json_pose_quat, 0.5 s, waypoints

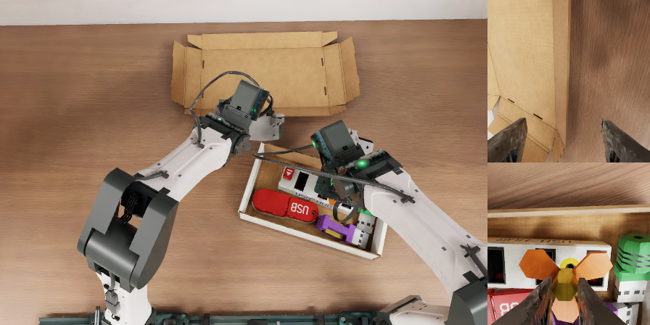R 278 -162 85, 24 -11 -96, -37 -93 2, 20. L 442 56 71, 57 1 -82, -82 0 -57, 60. Camera 33 30 886, 35 1 -94, -1 -100 -1
{"right": {"position": [0.278, -0.162, 0.085], "rotation": [0.034, 0.973, -0.184, 0.132], "gripper": 0.020}, "left": {"position": [0.442, 0.056, 0.071], "rotation": [0.213, -0.677, 0.674, -0.206], "gripper": 0.060}}

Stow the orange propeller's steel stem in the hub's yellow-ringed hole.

{"right": {"position": [0.277, -0.167, 0.083], "rotation": [0.035, 0.973, -0.187, 0.130], "gripper": 0.016}, "left": {"rotation": [0.213, -0.676, 0.675, -0.205]}}
